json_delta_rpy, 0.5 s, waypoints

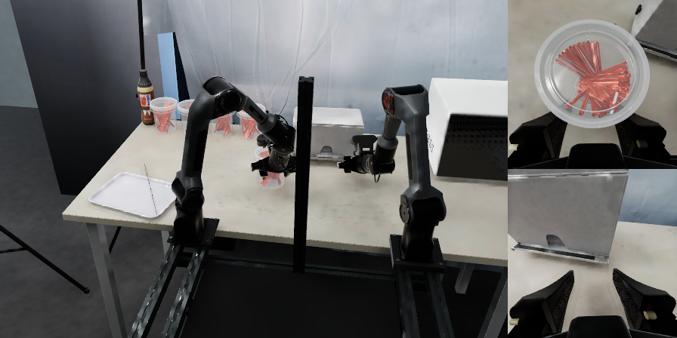R 421 -162 46, 84 25 -48, 29 -96 0, 65. L 280 99 63, 50 17 -85, 35 -94 2, 65. Camera -966 -34 836, 85 14 -52, 16 -99 0

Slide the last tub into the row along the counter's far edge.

{"right": {"position": {"x": -0.1, "y": -0.1, "z": -0.8}, "rotation": {"roll": 0.3, "pitch": -0.6, "yaw": 0.0}, "grip": 0.64}, "left": {"position": {"x": 66.3, "y": 33.5, "z": -1.9}, "rotation": {"roll": 0.6, "pitch": -1.0, "yaw": -5.5}}}
